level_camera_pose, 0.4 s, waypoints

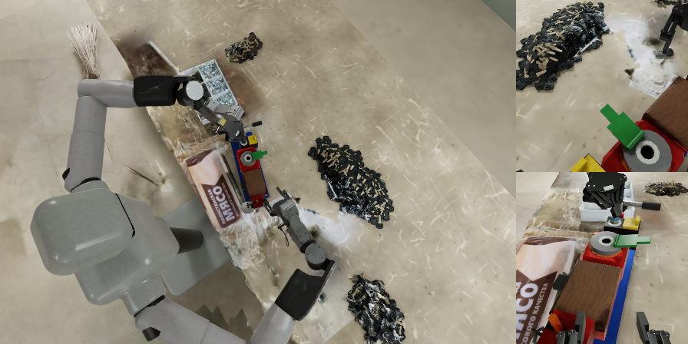R 59 891 141, -47 41 78, 86 2 50, 51. L -43 902 353, 64 70 -33, -47 1 -88, 0. Camera 1046, 1 97 24, 100 -1 0
R515723285453541578586502550051 L489725338564570467453501412000

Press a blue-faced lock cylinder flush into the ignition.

R515723285453541578586502550052 L489730338563571467454500411000
